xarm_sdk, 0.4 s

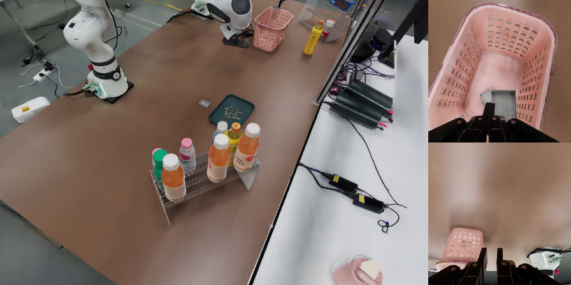R 484 -61 255, -20 68 -71, -96 -28 0, 16. L 516 480 222, 4 -42 -91, -96 -26 7, 1. Camera 888 -1139 884, -24 54 -81, 87 49 6
right.set_servo_cartesian([483.8, -61.3, 254.6, 179.8, 44.9, -73.7])
right.set_gripper_position(151)
left.set_servo_cartesian([516.4, 480.3, 222.1, 175.3, -24.6, -72.7])
left.set_gripper_position(11)

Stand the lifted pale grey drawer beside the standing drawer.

right.set_servo_cartesian([482.9, -61.0, 254.7, 179.7, 44.9, -73.6])
right.set_gripper_position(153)
left.set_servo_cartesian([513.5, 385.7, 221.5, 175.5, -24.7, -72.5])
left.set_gripper_position(7)
